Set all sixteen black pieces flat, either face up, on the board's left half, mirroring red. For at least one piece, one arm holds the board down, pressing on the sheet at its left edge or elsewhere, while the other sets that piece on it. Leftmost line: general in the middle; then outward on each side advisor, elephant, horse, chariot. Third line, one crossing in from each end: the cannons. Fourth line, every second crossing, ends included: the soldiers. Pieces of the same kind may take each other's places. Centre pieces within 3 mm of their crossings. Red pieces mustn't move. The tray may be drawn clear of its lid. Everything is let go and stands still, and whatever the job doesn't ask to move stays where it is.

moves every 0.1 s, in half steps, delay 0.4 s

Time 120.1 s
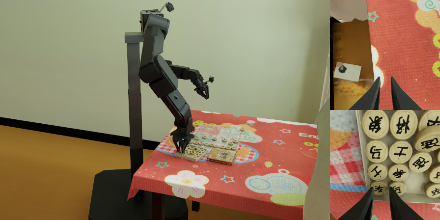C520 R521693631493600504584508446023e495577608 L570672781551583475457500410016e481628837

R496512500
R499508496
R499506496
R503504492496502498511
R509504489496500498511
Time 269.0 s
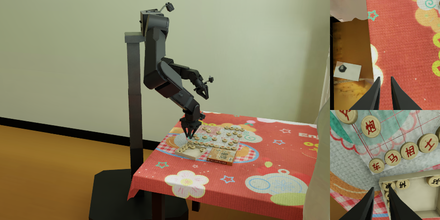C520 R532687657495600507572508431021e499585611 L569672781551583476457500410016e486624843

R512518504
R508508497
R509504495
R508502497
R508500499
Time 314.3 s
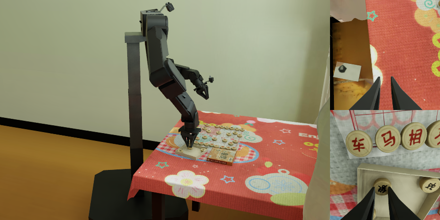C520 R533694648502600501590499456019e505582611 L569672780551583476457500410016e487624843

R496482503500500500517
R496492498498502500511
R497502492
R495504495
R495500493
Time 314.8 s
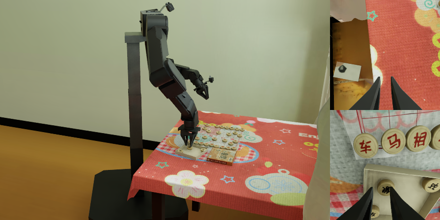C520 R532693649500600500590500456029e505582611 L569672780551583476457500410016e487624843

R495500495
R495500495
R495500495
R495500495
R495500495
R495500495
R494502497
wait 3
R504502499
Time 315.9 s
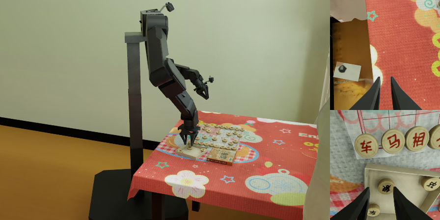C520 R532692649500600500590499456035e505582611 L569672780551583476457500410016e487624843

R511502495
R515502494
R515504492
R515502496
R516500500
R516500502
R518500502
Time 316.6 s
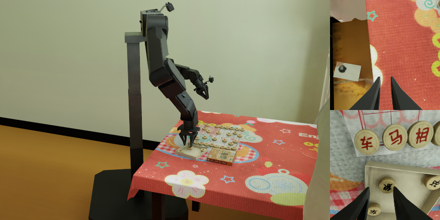C520 R531693648499600499590500456035e505582611 L569672780551583476457500410016e487624843

R512500502
R506500503
hold
hold
R500506502
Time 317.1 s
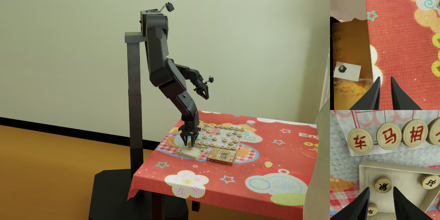C520 R533693648500600499590499455035e505582611 L569672780551583476457500410016e487624843

R498510504
R498514502
R500514500
R502512496
R500510498
R500506498
R496504498
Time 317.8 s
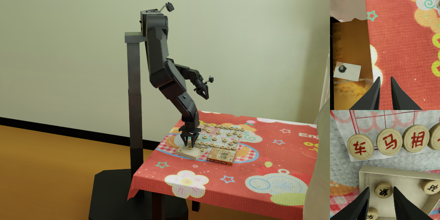C520 R533695649500600500589500455035e505583612 L569672780551583476457500410016e487624843

R498502498
hold
R496502498
R496502499
hold
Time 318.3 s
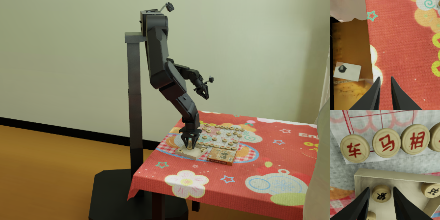C520 R534696648501600499589499455035e505585612 L569672780551583476457500410016e487624843

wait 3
R500498500500500500488
R500498500500500500488
R498496500502500500492
R498496500
R500486498
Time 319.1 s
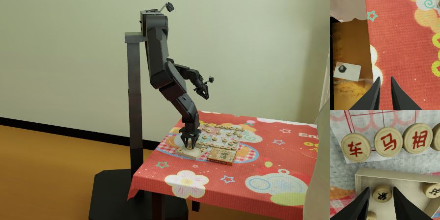C520 R533696648500600499589499455033e506585613 L569672780551583476457500410016e487624843

R502478498
R502466496500500500506
R505456493
R517450524500502500500
R533448557500508500500
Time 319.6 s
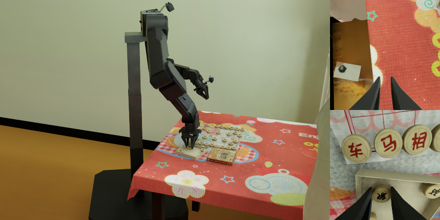C520 R533696649500600500589500455027e506584612 L569672780551583476457500410016e487624843

R561464607504522497500
R579482637507532493500
R578496661511542493500
R571494652509552495500
R575494639507560495500
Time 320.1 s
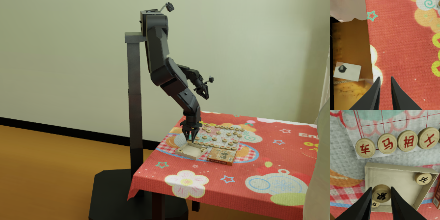C520 R535687652497600495587500450027e507583612 L569672780551583476457500410016e487624843

R577494637507564495500e515614605
R572496630506566497500e520606615
R567500621506568499500
R560502598502562498500
R553502589502560498500
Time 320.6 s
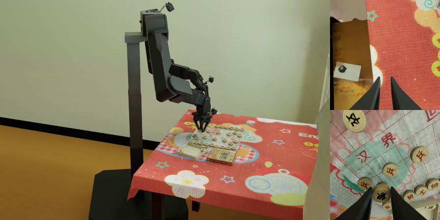C520 R552687685499600497556498417027e510607629 L569672780550583476457500410016e487624843

R540518568502552500500
R532534550502544502500e529522574
R516546518500532502500e519510545
R508548503498518502500
R496538501497510506500
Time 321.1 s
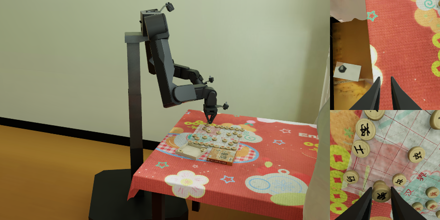C520 R566686713501600500504500400027e516626657 L569672780550583476457500410016e487624843

R495526511499506506500
R497512506
R502504498
R503502494
R503502494
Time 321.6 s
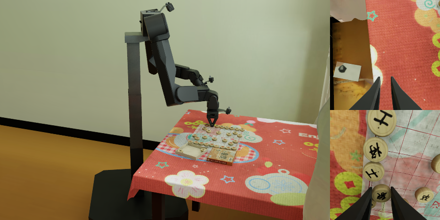C520 R570695719500600499485500401027e519630668 L569672780551583476457500410016e487624843

R502500496
R502500496
R502500496
hold
hold
hold
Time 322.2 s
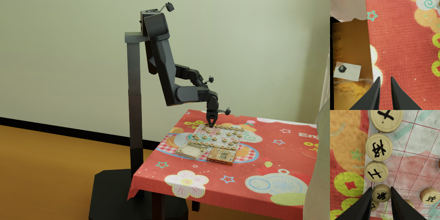C520 R570696719500600500485499401027e519630669 L569672780551583476457500410016e487624843

hold
R501500504
R505500511
R506500515
R505498521
R502498516
R500500512
R501500508e512494500
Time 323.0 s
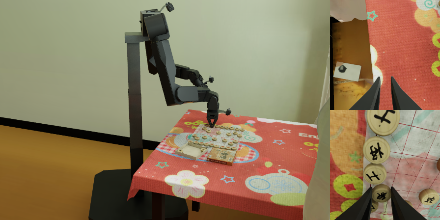C520 R571696719499600499483499401027e520630670 L569672780551583476457500410016e487624843

R499500508e512496498
hold
hold
R496502499
R496502501
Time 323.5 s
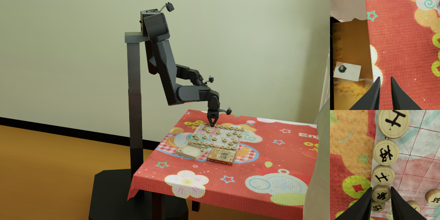C520 R571695722499600501482501402027e521630671 L569672780551583476457500410016e487624843

hold
hold
hold
hold
R501502494
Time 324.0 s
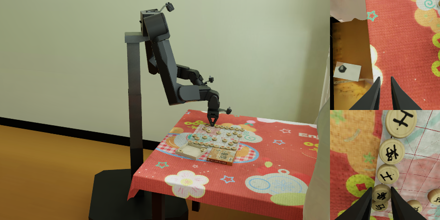C520 R571695723499600501483500401027e522630672 L569672780551583476457500410016e487624843

R501502490498504498500
R501500490
R499502496
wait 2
R500500498500500502515
R500500498500500502515
R500500498500500500511
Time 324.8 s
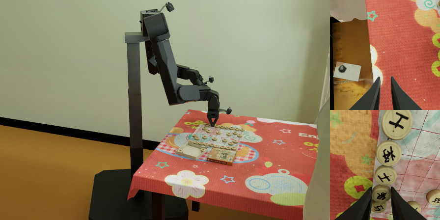C520 R572695722500600500482500402027e522629672 L569672780551583476457500410016e487624843

hold
hold
hold
hold
R500490500
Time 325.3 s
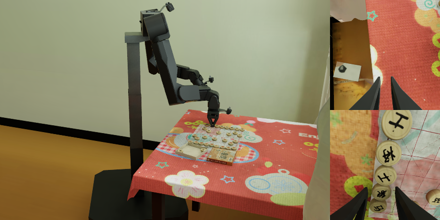C520 R572695722500600500482500402040e522629671 L569672780551583476457500410016e487624843

R502480500
R497458492
R492440487
R471452442
R448476405502500496500e455472391
R414500372500506502500e423468377
R411502363498508502500
R417496378504512501496
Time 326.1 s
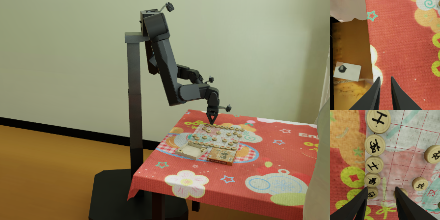C520 R570688717499600499481498402040e521627665 L569672780551583476457500410016e487624843

R423492379504514499500
R422492373502518498500
R422494369502520500500
R424496373502520500500
R428496372500520500500
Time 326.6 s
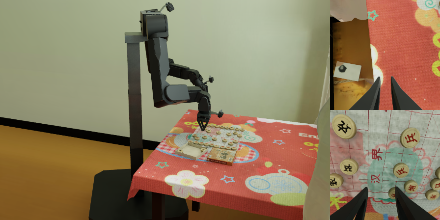C520 R553687687499600498475498403038e503619640 L569672781551583476457500410016e486624843

R432498384500520500500
R438498391498520500500
R448500406498516502500
R451504411497514504500
R471520442498512502500e469492502
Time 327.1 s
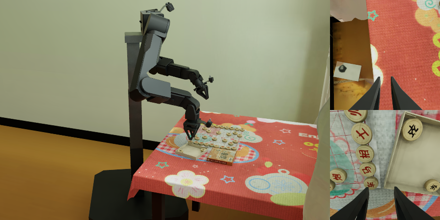C520 R535687656500600501460501408037e478605624 L569672781551583476457500410016e486624843

R485536462498510502500e484514514
R496536487500506502500
R502532500
R509516505
R503512508
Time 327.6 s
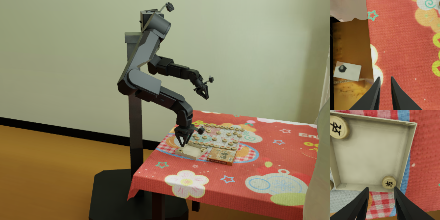C520 R525688637499600500451500413037e467596620 L569672781551583476457500410016e486624843

R494510511
R494510511
R496510512
R496508512
R499506508
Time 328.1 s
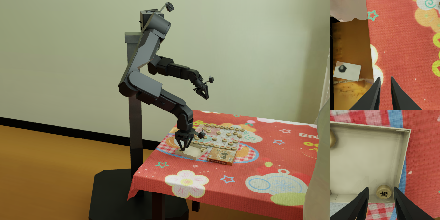C520 R526691635499600499449499414037e467598621 L569672781551583476457500410016e486624843

R502502502
hold
hold
hold
R498502500500492498500
R498504498500484498500
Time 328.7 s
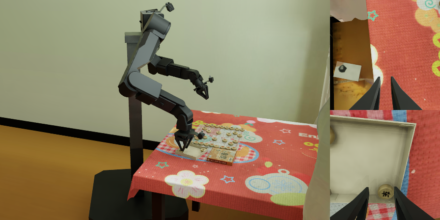C520 R525692636499600500449499414037e467599621 L569672781551583476457500410016e486624843

R493504495500490502500
R493504491
R498500488
R499498490
R501496490
R501496490
R501496492
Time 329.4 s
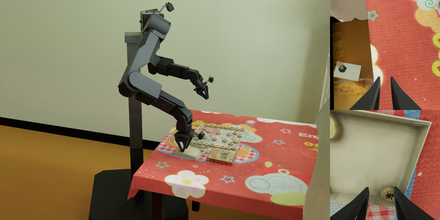C520 R525694638500600502454501411037e467599622 L569672781551583476457500410016e486624843

R501496490
R501496492
R499498496
hold
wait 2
R498502500
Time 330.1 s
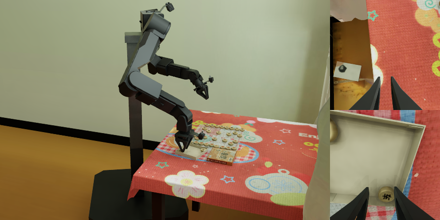C520 R525693636500600501454501411037e468598621 L569672781551583476457500410016e486624843

R500506502
R500512500
R498520500
R497516504
R497508508
R492504513
R489506519
R485506522
R476506527
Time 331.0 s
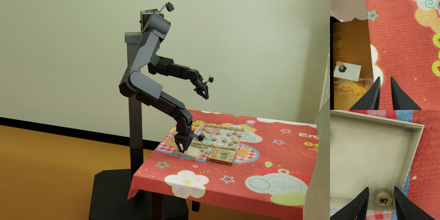C520 R525695635499600500455500411037e468599621 L569672781551583476457500410016e486624843

R477504523
R483504520
R492504515
R494504513
R494504513
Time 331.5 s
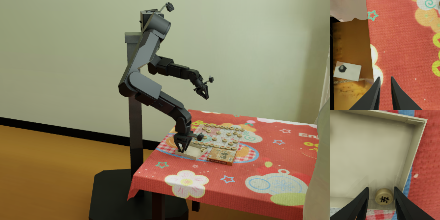C520 R524695636500600499455499411037e467599622 L569672781551583476457500410016e486624843

R494504513
R494502511
R495502505
R496500501
hold
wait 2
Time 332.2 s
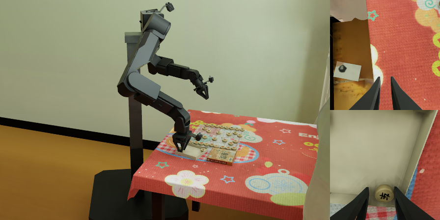C520 R523696638500600501455500411037e466599622 L569672781551583476457500410016e486624843

hold
hold
R502502500500500500486
R502504498500500500486
R502502498500500500492
R503498496
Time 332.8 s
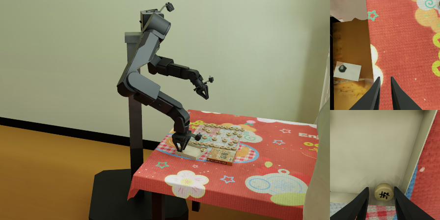C520 R522696638500600501455500411037e466599622 L569672781551583476457500410016e486624843

R502498488
R499500480
R496500469498500502506
R494500469
R494500467
R494500467
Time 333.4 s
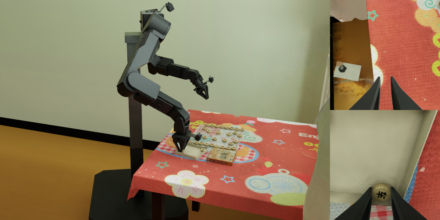C520 R522696639500600501455501411027e466599622 L569672781551583476457500410016e486624843

R495490473
R495480477
R500464482
R511452489
R530448530
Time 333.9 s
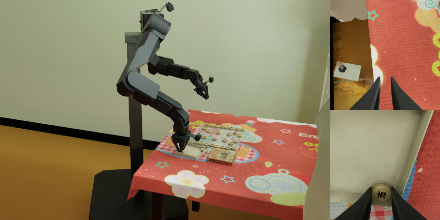C520 R521696637500600502456502410027e465598622 L569672781551583476457500410016e486624843

R542452568
R561468619503492492500
R575486649505488491500
R573496665509488495500
R566498660508486497500
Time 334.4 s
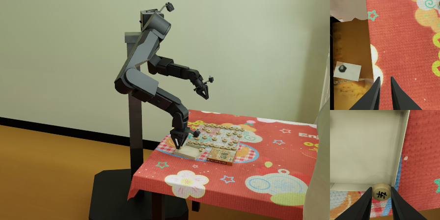C520 R519689637496600498453497412027e465596621 L569672781551583476457500410016e486624843

R567498650505484495500e584582567
R563500647504484497500e587578578
R557502653506486499500
R562502643502484498500
R559506633500484500500
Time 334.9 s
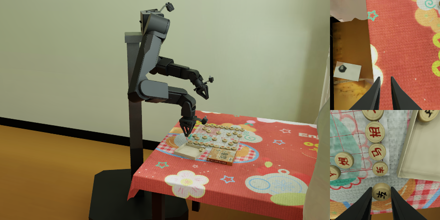C520 R534686672499600497462497407027e482613632 L569672781551583476457500410016e486624843

R558506629500484500500
R552506612498486500500
R548506599498488500500
R541520574498490500500e568506565
R537534555496492499500e551504557
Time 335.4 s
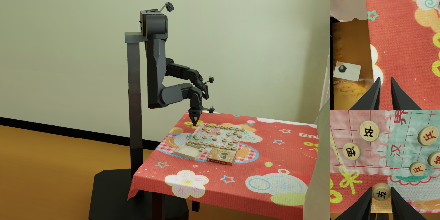C520 R545685706500600501473501404027e501626650 L569672781551583476457500410016e486624843

R532544518494494501500
R528548502
R526534489
R530520484496506501500
R525508491
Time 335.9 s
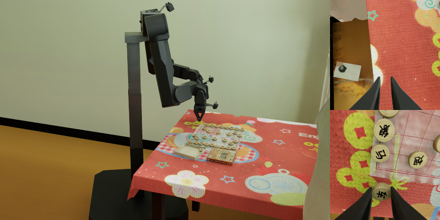C520 R553689727500600502483502402027e516631667 L569672781551583476457500410016e486624843

R525500495
R521496497
R519496494
R519496494
R515498496
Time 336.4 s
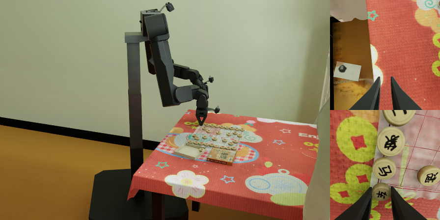C520 R555696727499600500484500401027e516631671 L569672781551583476457500410016e486624843

R506500497
hold
hold
hold
R500500498500500500514
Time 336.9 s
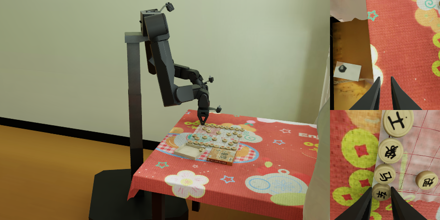C520 R557695727500600500483500401027e517631671 L569672781551583476457500410016e486624843

R500500498500500500514
R500500498500500500510
hold
hold
hold
R500492500
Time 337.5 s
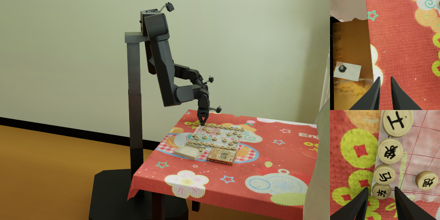C520 R557695727499600500483500401039e518631671 L569672781551583476457500410016e486624843

R498482500
R499462494
R504442486
R498456437501494494500
R491474398501492494500
R475494355498494500494e458454372
R464504348498492502494e446446372
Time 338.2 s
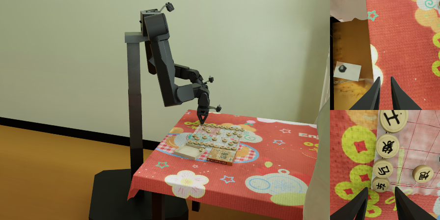C520 R557691726497600500481500402039e518630668 L569672781551583476457500410016e486624843

R471498351496488499486
R472496357498488500490
R471500353498486500489
R468502346496484501495
R470502349496484501500
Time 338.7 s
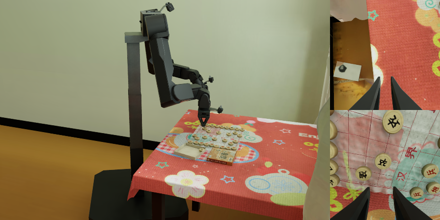C520 R555687699500600500489500401032e513619644 L569672781551583476457500410016e486624843

R472502357496484501500
R473504367492486503500e467430447
R472506377491488505500e473438458
R475510400496490503500
R478512406494492503500
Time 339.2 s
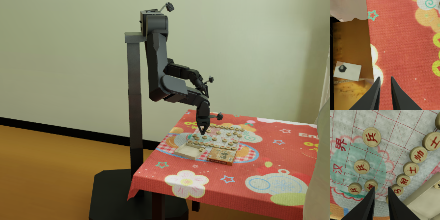C520 R551686665502600504507504400019e501600621 L569672781551583476457500410016e486624843

R487524432494496503500
R491538460496498503500
R494536483
R498530498
R497518504
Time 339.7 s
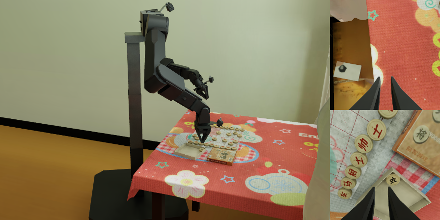C520 R549687643501600501517501401019e498589613 L569672781551583476457500410016e486624843

R494512501
R492508503
R492508503
R492508503
R492508503
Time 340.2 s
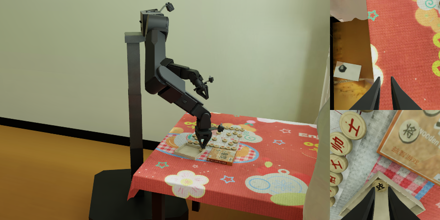C520 R549691641501600500516500401019e498590614 L569672781551583476457500410016e486624843

R494506503
R497504504
hold
hold
hold
hold
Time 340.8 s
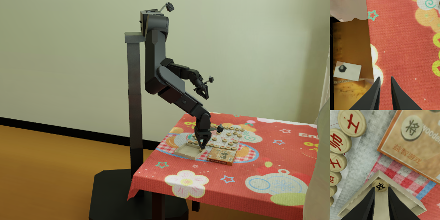C520 R548692641500600500516500401019e498590614 L569672781551583476457500410016e486624843

R498502498500492500500
R494502497500484500500
R495506495498490502500
R499508494
R499508494
R495510495
R492508501
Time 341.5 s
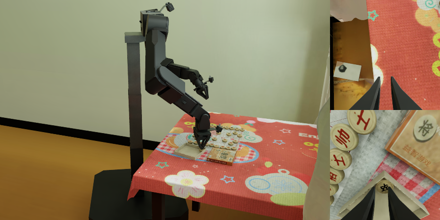C520 R547693642500600501523501403019e499591614 L569672781551583476457500410016e486624843

R492506501
R486504500
R482504498
R478502497
R471502494
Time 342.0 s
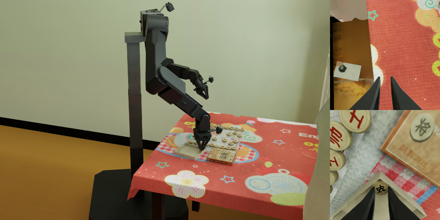C520 R548694641500600499523499403019e499591614 L569672781551583476457500410016e486624843

R465502491
R457504490
R455504490
R455504490
R463504491
R471504492
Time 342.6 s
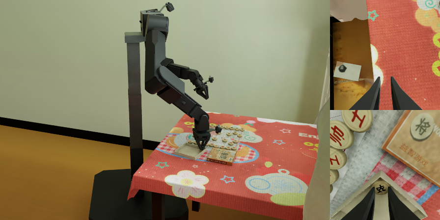C520 R547694641503600500524499403019e498590614 L569672781551583476457500410016e486624843

R478502495
R484502498
R488500498
R494498499
R497490496
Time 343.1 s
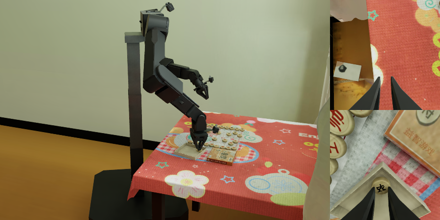C520 R544694641502600500524500403019e497589613 L569672781551583476457500410016e486624843

R497486496
R499482496500500502517
R503478496500500500517
R503486496500500500511
R500500500
